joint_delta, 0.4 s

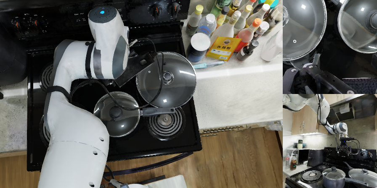R joints -4 13 -17 -101 -1 106 -42, 549 -208 207, -15 -4 -99, -40 92 2, 88. Camera 249 -195 1044, 25 -7 -96, -27 -96 0

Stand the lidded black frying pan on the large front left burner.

R470631497655468453393500
